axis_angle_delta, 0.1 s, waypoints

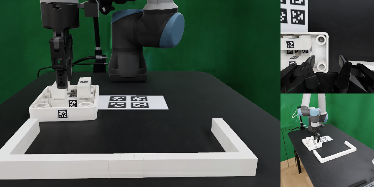R 431 -168 98, 0 0 -100, 100 0 0, 60. Camera 1030 -74 232, -96 12 -27, 12 99 1

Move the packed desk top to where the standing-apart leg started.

position: 0.1 0.1 0.8; rotation: 0.74 0.50 -0.44 0.2; gripper: 8.5
